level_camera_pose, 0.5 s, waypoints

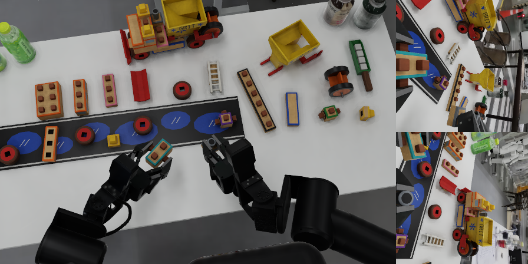R 31 931 271, -46 47 75, 87 5 49, 18. L -94 985 262, 56 42 71, 78 3 -63, 54. Camera 1113, 0 95 31, 100 0 0
R508733318454547575587505549018 L477746316556542571578503437054

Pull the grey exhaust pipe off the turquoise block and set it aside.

R553751321499549587600503500000 L476746316556542571578503437013
